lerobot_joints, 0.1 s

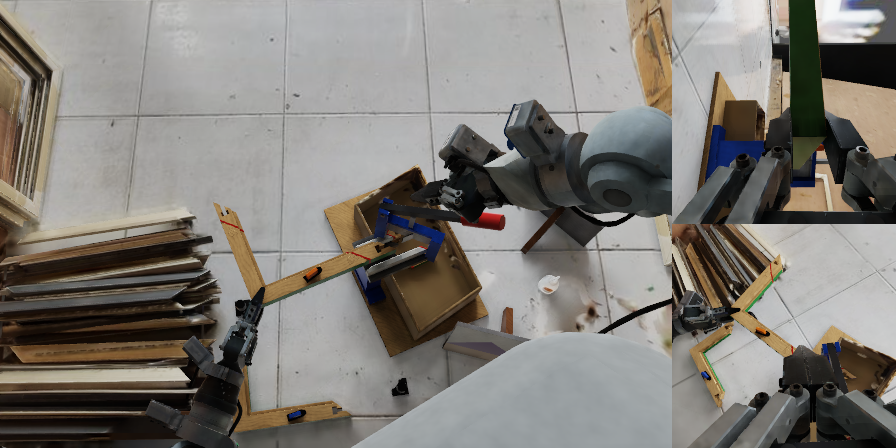R joints 19 -9 -79 130 76 -27 -4, 361 -243 387, 48 43 -76, 57 -82 -11, 0. L joints 61 -72 7 -53 -90 18 50, 416 -13 142, 64 -77 0, 0 0 100, 20. Camera 105 27 1190, 32 -18 -93, -50 -87 0
{"right_j1.pos": 18.8, "right_j2.pos": -9.3, "right_j3.pos": -79.3, "right_j4.pos": 129.9, "right_j5.pos": 76.1, "right_j6.pos": -26.7, "right_j7.pos": -4.3, "right_grip.pos": 0, "left_j1.pos": 61.4, "left_j2.pos": -72.3, "left_j3.pos": 7.5, "left_j4.pos": -52.7, "left_j5.pos": -90.4, "left_j6.pos": 18.0, "left_j7.pos": 50.0, "left_grip.pos": 20}

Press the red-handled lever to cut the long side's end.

{"right_j1.pos": 13.1, "right_j2.pos": -14.1, "right_j3.pos": -76.4, "right_j4.pos": 128.0, "right_j5.pos": 70.2, "right_j6.pos": -22.9, "right_j7.pos": -10.9, "right_grip.pos": 0, "left_j1.pos": 61.4, "left_j2.pos": -72.2, "left_j3.pos": 7.5, "left_j4.pos": -52.7, "left_j5.pos": -90.4, "left_j6.pos": 18.0, "left_j7.pos": 50.0, "left_grip.pos": 0}
